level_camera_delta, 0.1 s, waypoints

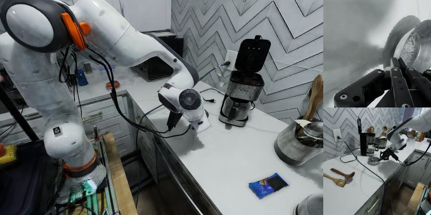R 170 482 565, 25 76 60, 30 -65 70, 5. Camera 515, -1 57 82, 100 2 0

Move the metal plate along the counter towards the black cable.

R506506502500499500495
